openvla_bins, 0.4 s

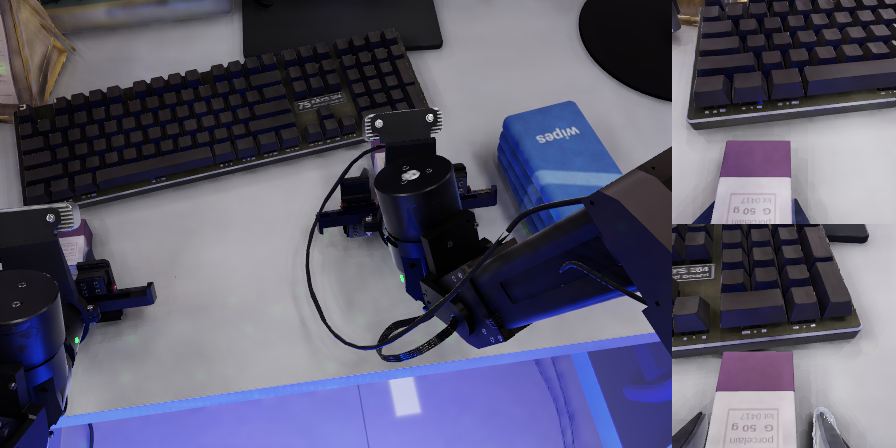R 59 -50 752, -13 -49 86, 99 -14 7, 51. L -251 36 690, -13 -51 85, 99 -12 8, 32. Camera 611, 0 -55 -84

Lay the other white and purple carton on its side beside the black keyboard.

129 126 123 124 126 133 155 128 128 128 128 128 128 90
